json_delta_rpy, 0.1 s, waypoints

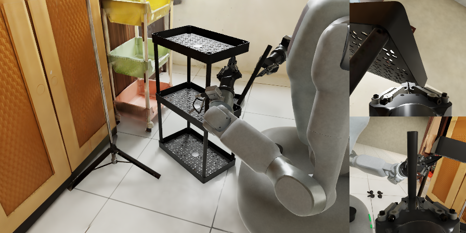R 219 -205 474, 41 90 -15, 89 -36 29, 18. L 302 -144 569, 2 -89 45, -87 21 44, 0. Camera 147 913 952, 30 -79 -53, -94 -34 -2

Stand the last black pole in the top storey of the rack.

{"right": {"position": {"x": 1.1, "y": 0.9, "z": -0.6}, "rotation": {"roll": 0.0, "pitch": -0.1, "yaw": 0.1}, "grip": 0.00}, "left": {"position": {"x": 0.1, "y": -0.3, "z": 0.1}, "rotation": {"roll": -0.1, "pitch": 0.0, "yaw": 0.0}}}
